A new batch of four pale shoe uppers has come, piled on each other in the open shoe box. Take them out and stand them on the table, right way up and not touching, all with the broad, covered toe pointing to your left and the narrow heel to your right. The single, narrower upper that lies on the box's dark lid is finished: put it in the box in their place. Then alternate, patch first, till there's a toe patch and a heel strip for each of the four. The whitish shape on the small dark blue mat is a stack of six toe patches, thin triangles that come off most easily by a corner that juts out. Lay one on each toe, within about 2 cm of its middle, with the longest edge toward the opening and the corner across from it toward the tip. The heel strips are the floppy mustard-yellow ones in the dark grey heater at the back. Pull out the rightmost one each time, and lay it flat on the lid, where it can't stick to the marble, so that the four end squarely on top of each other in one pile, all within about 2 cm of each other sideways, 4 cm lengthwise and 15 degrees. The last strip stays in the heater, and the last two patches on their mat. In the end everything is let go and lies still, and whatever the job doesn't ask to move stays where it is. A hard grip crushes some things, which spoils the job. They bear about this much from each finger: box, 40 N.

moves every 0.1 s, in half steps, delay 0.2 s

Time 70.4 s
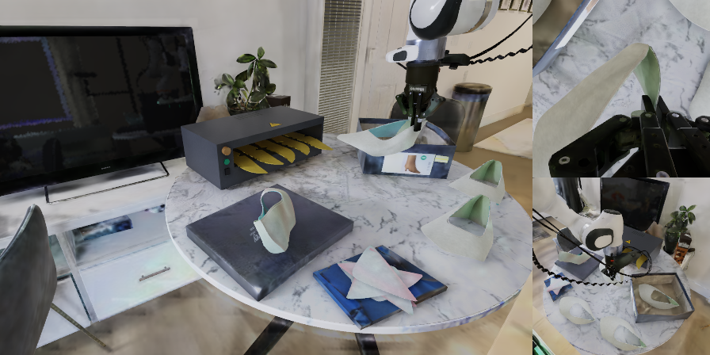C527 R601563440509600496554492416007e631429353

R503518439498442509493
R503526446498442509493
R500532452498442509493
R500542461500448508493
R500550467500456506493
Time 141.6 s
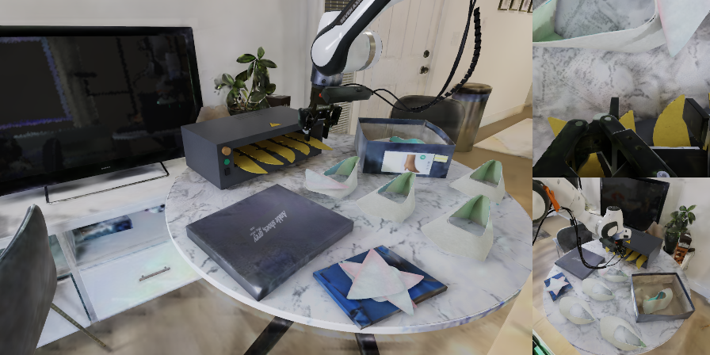C527 R539578470491599513411498455063e602457376

R527518565513482503500
R528520577516480504500
R521516565511484503500
R520516569512486505500
R515514566510486506500
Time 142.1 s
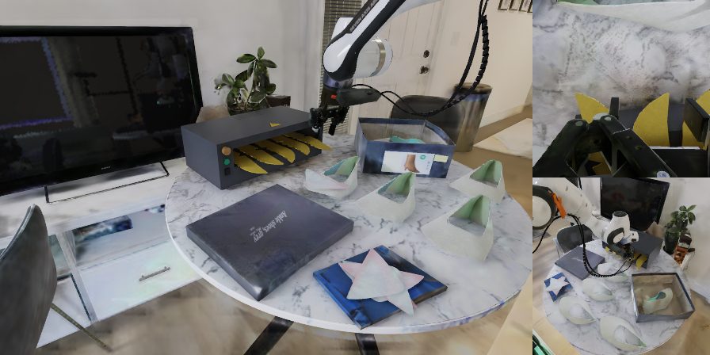C527 R546580481487597519415499447063e606459381

R511512565510486506500
R509512560510488506500
R505512552507488504500
R498510533505492503500
R495508528505492503500
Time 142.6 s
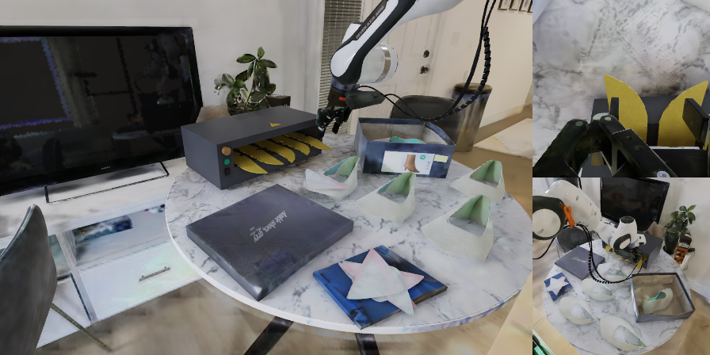C527 R551582492483596524419500442063e610464386

R494506526505494503500
R494504526505494503500
R496506526503494503500
R498506525503494503500
R498506525503494503500
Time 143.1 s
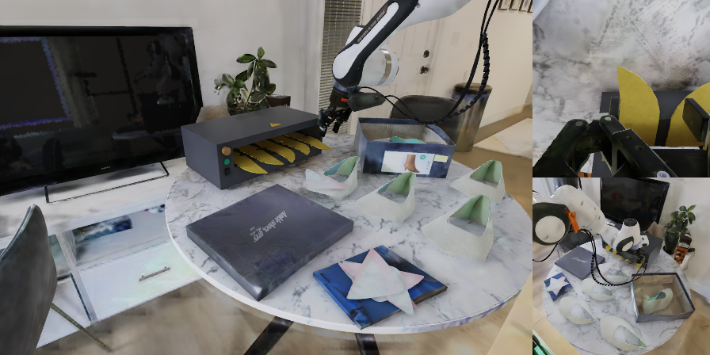C527 R552583496481595525421500439063e611466388

R498506523503494503500
R494504516503496503500
R490504511
R489502507
R489502505
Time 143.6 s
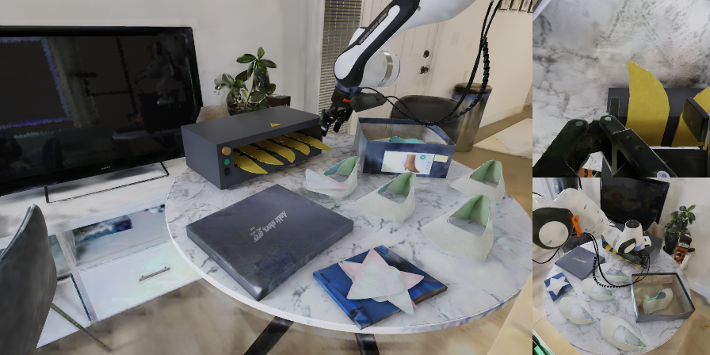C527 R554584498479594526422500438063e613468390

R489502505
R493502506
R495502505
hold
hold
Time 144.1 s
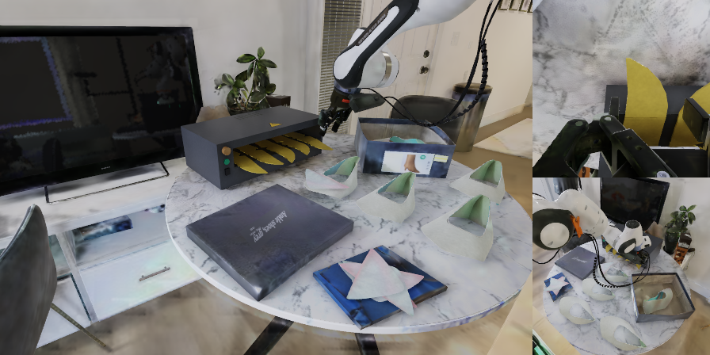C527 R552584499478594527422500437063e613469390

hold
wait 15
R491518504500498500500
R479536514500496500500
R471562522
R463584532500496500500
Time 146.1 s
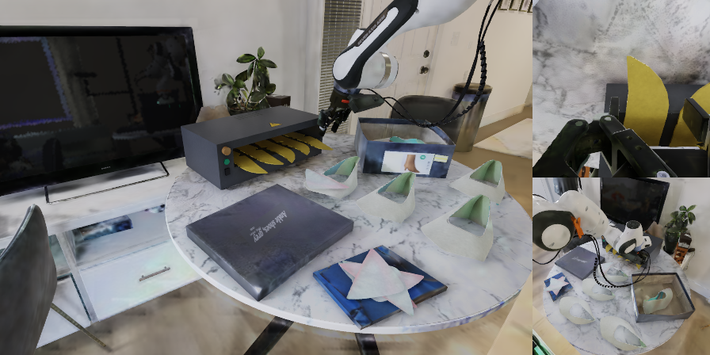C527 R552585499478594527423500437063e612471391

R471572530
R476558529
R482540525
R485524522
R488518518
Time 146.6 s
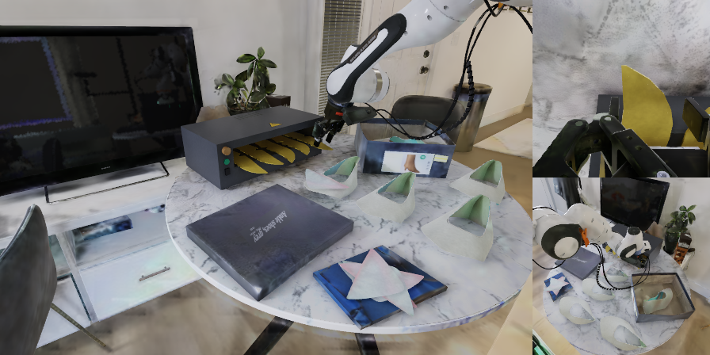C527 R548596502477594526423499436063e610480394

R489514513
R492512510
R494510508
R495508505
R495508505
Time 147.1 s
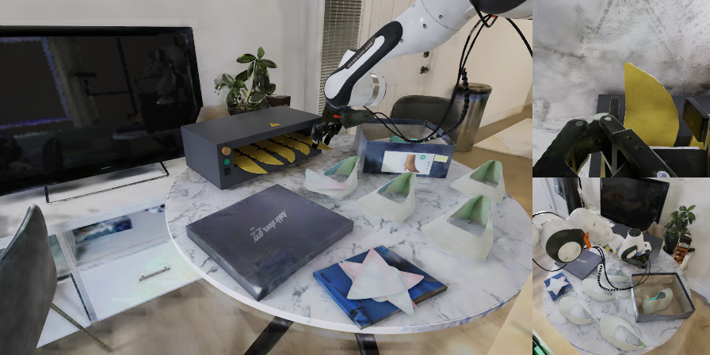C527 R547597504477594526423499436063e610484394

R495506503
R495506503
R499506504
R501504504501498498460
R505502503501500498460
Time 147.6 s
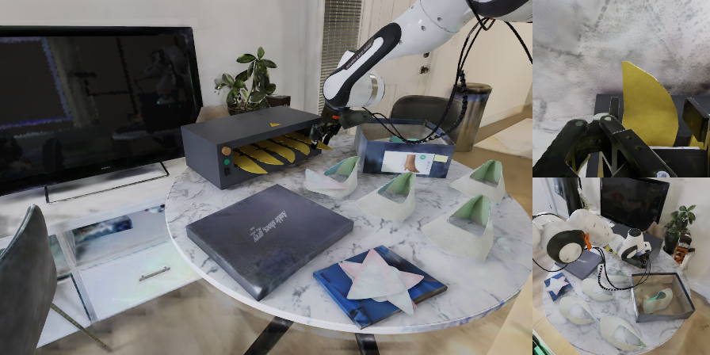C527 R546598504477594526424499435063e609485395

R505500503500500498460
R504498501500500498460
R504498501500500498460
R504500501501500498460
hold
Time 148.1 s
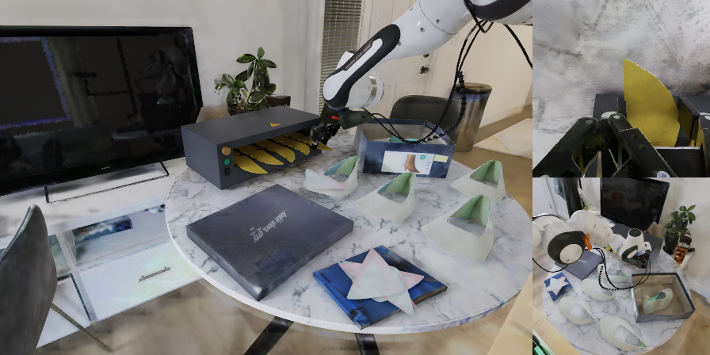C527 R546598504477594526424499435051e609486395

hold
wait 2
R512478484
R525458469
R542418448
R556382430
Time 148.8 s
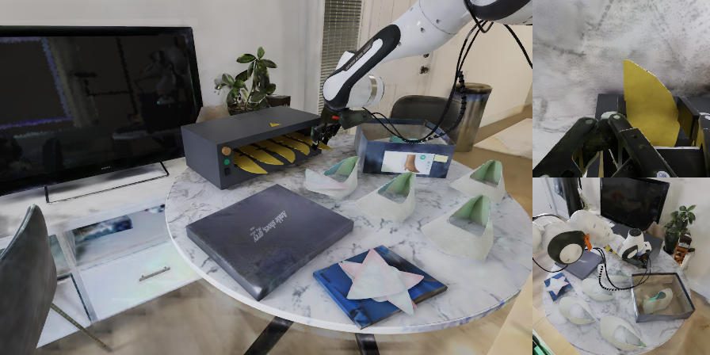C527 R547597504478594526424500435051e610481393

R562352422
R552378429
R548374423
R542372423494500501490
R540360422492500500490
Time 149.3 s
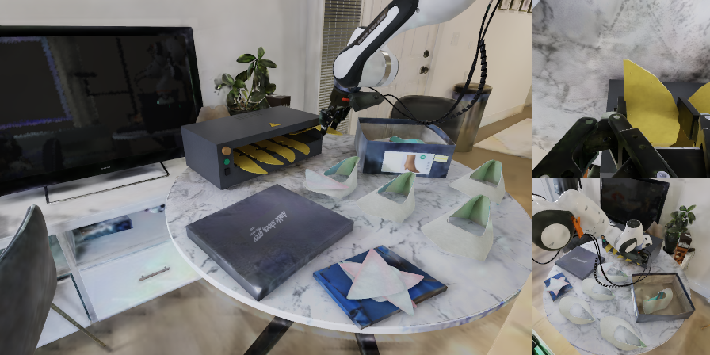C527 R554579499479594528424502435051e614465388

R539342426489500499490
R535332429489500497490
R526376440489500499490
R523380445489500499490
R522382449489500497490
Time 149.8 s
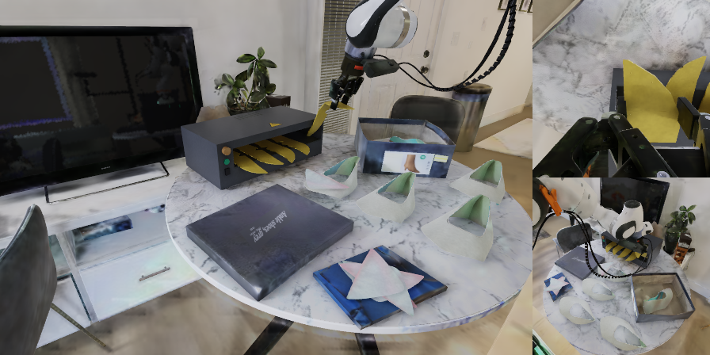C527 R559553493481595525424502435051e619449378

R519372454489500497490
R518360458488502495490
R512394468493502498490
R507434478
R504474484
